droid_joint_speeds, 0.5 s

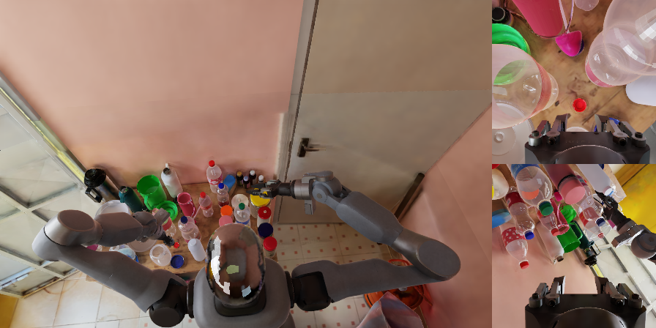R joints -66 -15 44 128 -56 30 18, 380 -68 434, 33 84 -42, -72 51 46, 44. L joints 93 46 -21 -122 -100 22 5, 325 322 97, 10 -10 -99, -66 -75 1, 41. Camera -157 -23 1407, 56 -3 -83, -9 -100 -2

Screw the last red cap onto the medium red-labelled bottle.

[0.00, 0.00, 0.00, 0.00, 0.00, 0.00, 0.00, 0.56, 0.23, -0.02, -0.10, 0.07, 0.00, -0.07, -0.09, 0.61]
